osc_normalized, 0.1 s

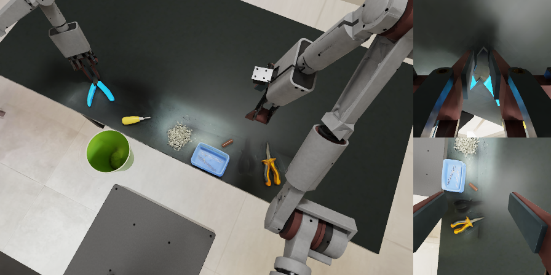R 568 -190 305, -3 26 -96, 99 13 0, 67. L 558 380 21, -21 -21 -96, 70 -71 0, 17. Camera 310 -190 831, 25 12 -96, 42 -91 0

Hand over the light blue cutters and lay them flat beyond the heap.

[0.000, 0.000, 0.000, 0.000, 0.000, 0.000, -0.75, -0.002, 0.001, -0.008, 0.008, 0.010, -0.007, 0.09]
